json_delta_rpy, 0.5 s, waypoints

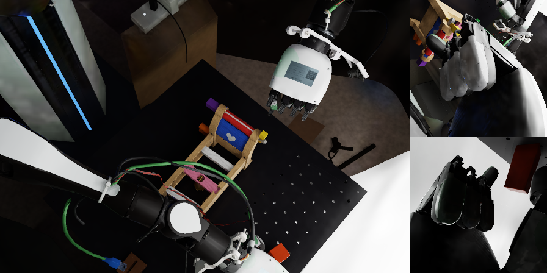R 660 -32 47, 15 75 -65, -98 19 0, 46, tips 37 108 72, 39 37 77, 24 75 5, 40 72 -8, 55 70 -19. L 472 211 170, -40 -5 -92, 35 -93 -10, 33, tips 17 -102 82, 18 -43 83, 14 -73 18, 31 -73 7, 48 -74 -3. Camera 647 -201 913, -28 30 -91, 73 68 0

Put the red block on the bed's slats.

{"right": {"position": {"x": -2.5, "y": 8.6, "z": 2.0}, "rotation": {"roll": 0.0, "pitch": -0.2, "yaw": 1.9}, "grip": 0.55, "thumb": {"thumb_x": 0.1, "thumb_y": -1.5, "thumb_z": -0.1}, "index": {"index_x": 0.1, "index_y": 1.2, "index_z": -0.3}, "middle": {"middle_x": -0.5, "middle_y": -0.1, "middle_z": -0.6}, "little": {"little_x": 0.0, "little_y": 0.0, "little_z": -0.1}}, "left": {"position": {"x": 0.4, "y": 0.6, "z": -0.1}, "rotation": {"roll": -0.1, "pitch": 0.1, "yaw": -0.1}, "grip": 0.39, "thumb": {"thumb_x": 0.0, "thumb_y": 0.2, "thumb_z": 0.0}, "index": {"index_x": 0.0, "index_y": -0.4, "index_z": -0.1}, "middle": {"middle_x": 0.0, "middle_y": 0.0, "middle_z": 0.1}, "ring": {"ring_x": 0.0, "ring_y": 0.0, "ring_z": -0.1}}}
